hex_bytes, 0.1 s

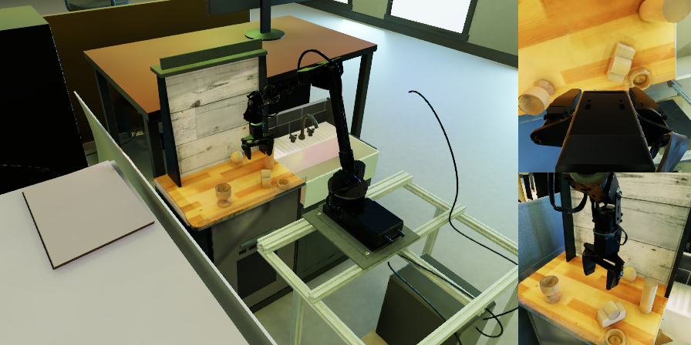R -2 647 1055, 4 100 -7, 94 -1 33, 56. Camera 766, 0 56 83, 100 0 0

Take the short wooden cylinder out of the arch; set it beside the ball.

81384586480A82A8B0258
